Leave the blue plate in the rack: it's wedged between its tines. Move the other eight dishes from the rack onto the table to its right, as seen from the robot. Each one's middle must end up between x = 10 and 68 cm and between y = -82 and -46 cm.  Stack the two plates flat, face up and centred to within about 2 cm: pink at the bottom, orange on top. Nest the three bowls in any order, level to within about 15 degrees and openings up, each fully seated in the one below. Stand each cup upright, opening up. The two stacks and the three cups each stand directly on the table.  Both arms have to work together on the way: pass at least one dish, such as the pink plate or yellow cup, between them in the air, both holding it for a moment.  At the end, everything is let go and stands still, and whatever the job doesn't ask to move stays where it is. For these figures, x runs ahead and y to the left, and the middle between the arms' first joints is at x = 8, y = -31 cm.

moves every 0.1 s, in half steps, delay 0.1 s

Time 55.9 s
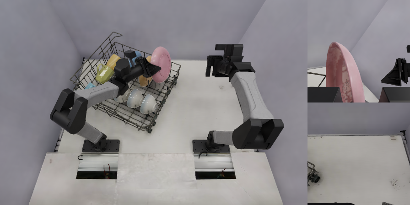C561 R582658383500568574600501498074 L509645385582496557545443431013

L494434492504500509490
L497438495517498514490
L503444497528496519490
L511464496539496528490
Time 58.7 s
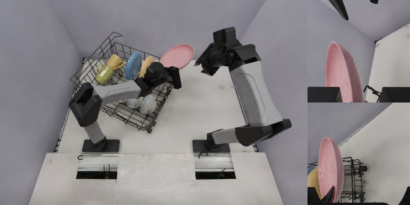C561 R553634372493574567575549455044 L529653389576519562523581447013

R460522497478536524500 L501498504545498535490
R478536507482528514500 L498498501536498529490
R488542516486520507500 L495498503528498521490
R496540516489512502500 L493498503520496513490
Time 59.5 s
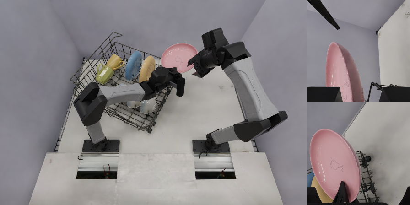C561 R546638372493579561560552439044 L531654389573520566505594466013

R500526510494504499500 L490518498503498507490
R500524508495504497500 L493524496501500506490
R501522506495504497500 L493528496498500508490
R503522507495504497500 L493526496498500508490
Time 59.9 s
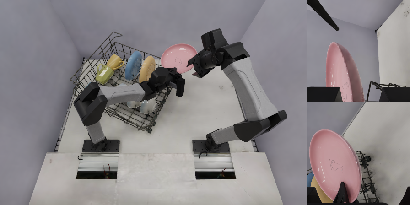C561 R546638373493579561559552439044 L530655389572521566504594465013

R503522507495504497500 L493522496500500508490
R503522507495504497500 L491518496501500506490
R503522507494504499500 L493518496
R503522507494504499500 L493518496501500506490
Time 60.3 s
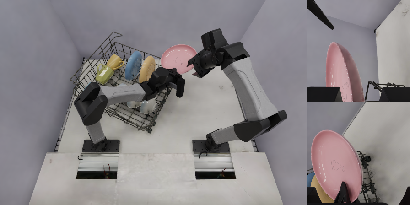C561 R546638373493579561559552439044 L530656389572522566503594465013

R503522507494504499500 L493516496
R501522506495504497500 L493514496
R501522506495504497500 L493514496
R501522506494504499500 L493514496
R503522507494504499500 L493514496
R503522507494504499500 L493512496
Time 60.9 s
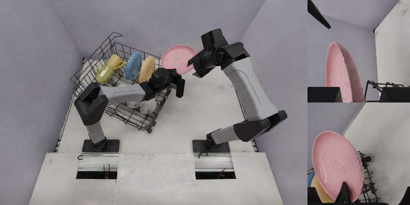C561 R546638373493579561559553439044 L530657389572523566502593465013

R501522506494504499500 L494504499
R501522506494502499500
R501522506494502499500 L498494500
R501522506493502496500 L498494500
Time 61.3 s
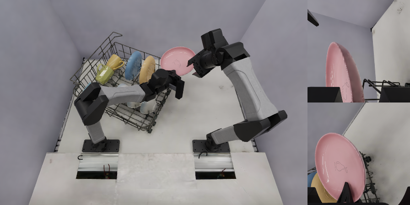C561 R546638373493579561559553439044 L530659389571525566500593464013

R501524504493502496500 L498494500
R501522504492502498500 L498494500
R501522504494504499500 L498494500
R501522504494502499500 L498494500
R501522504495502497500 L498494500
R501522504495502497500 L500492500
R501522504493502496500 L500492500
R501522504492504498500 L500490500
R501522504494504499500 L500490500
R501522504494504499500 L500490500
R501522504493502496500 L500490500
R500524508494502499500 L500490500
R500524510 L500490500
R497536520496502501500 L500492500
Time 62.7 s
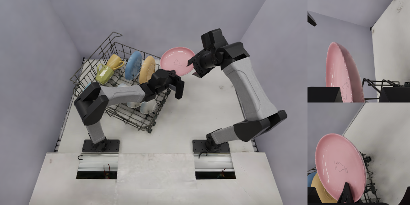C561 R546638373493579561559553439044 L529659389571525566500593465013

R497550528493500504500 L500492500
R500562533491500504500 L500492500
R500560533492500506500 L500492500
R495550530495498505500 L500492500
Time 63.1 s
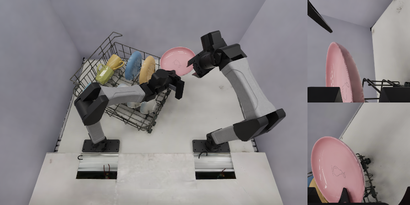C561 R547643377493579560557553437044 L529659389571525566500593465013

R492546525495498503500 L500492500
R493540523 L500492500
R493540521 L500492500
R495542519494498501500 L500492500
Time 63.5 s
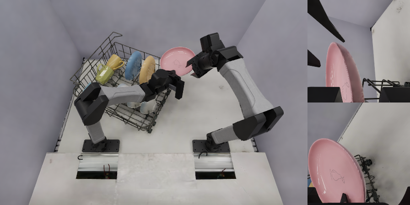C561 R546646379492579561556554437044 L529659389571525566500593465013

R496540516492498498500 L500492500
R499540514492498498500 L500492500
R499542512492498498500 L500492500
R500542510492498498500 L500492500
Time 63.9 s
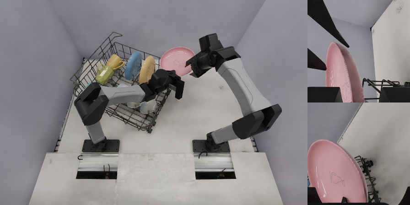C561 R546648381492579561556554437044 L529659389571525566500594465013

R499540506490498498500 L502492500
R499534506492498498500 L502494500
R499532504492498498500
R500530502492498498500
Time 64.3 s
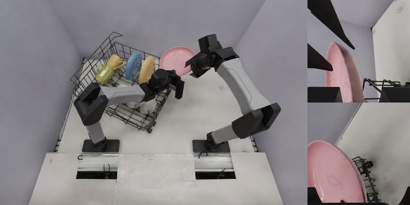C561 R546650382492579561556554437044 L529659389571524566500594465013

R500530500492500498500
R500530500492500498500
R500530500492500498500
R500530500492500500500
R500528500492500500500
R500528500492500498500
R500528500492500498500
R500528500492500498500
R500528500492500498500
R500528500492500500500
R500528500492500500500
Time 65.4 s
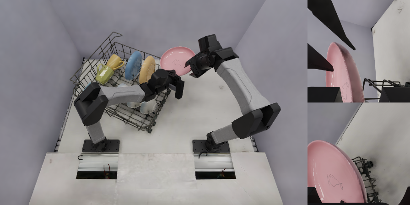C561 R546650382492579561556554437044 L529659389571524566500594465013

R500526500492500498500
R500520502494500499500
R500520502494500499500
R500520502494500499500
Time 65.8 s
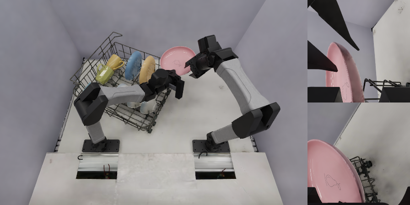C561 R546651382492580560556553437044 L529658389571524566501594465013

R500518500494500499500
R500518500494500499500
R500516500
R500514500
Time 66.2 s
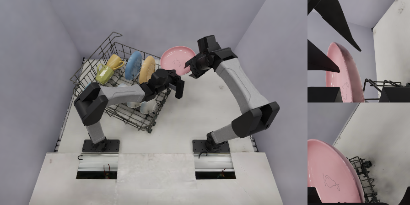C561 R546652382492580559557553436044 L529658389571524566501594465013

R500514500
R500512498
R500508498
hold
